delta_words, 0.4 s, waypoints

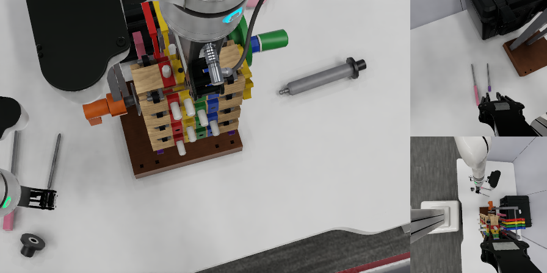R -13 450 230, -8 98 16, -27 -17 95, 23. L -240 763 180, 2 98 18, 100 0 -10, 28. Camera 822, 0 94 34, 100 0 0

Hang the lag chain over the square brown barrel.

R left 12 away 42 tipaway 1 close 14 L right 0 open 1
